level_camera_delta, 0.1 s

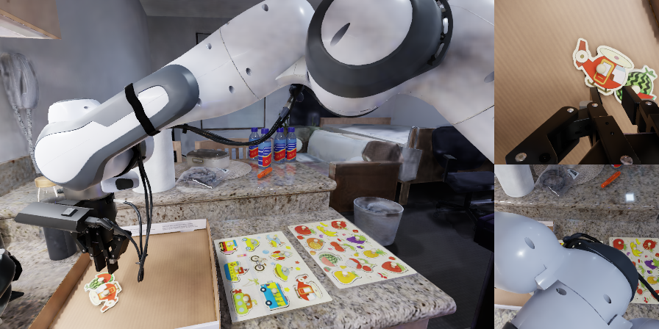R -308 340 452, 0 100 3, -97 0 25, 27. Camera 413, 0 25 97, 100 0 0

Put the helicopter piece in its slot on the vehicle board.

R501519490501500501501
